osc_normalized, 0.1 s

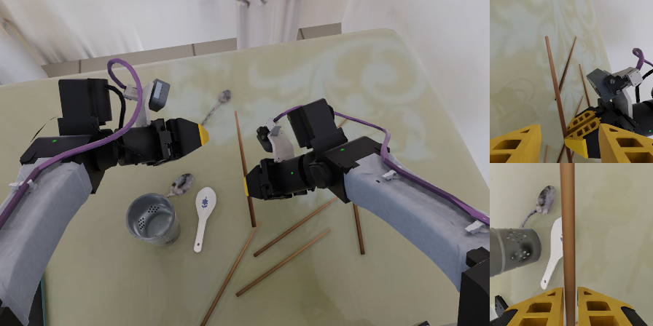R 312 -13 91, 11 69 -72, 19 -72 -67, 5. L 380 77 175, 29 -83 -47, -26 -54 80, 37. Camera 97 19 698, 40 -4 -92, -9 -100 0

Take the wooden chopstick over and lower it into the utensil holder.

[-0.004, 0.002, 0.005, 0.015, -0.006, 0.011, 1.00, 0.007, -0.010, -0.005, -0.014, 0.000, -0.005, 0.22]
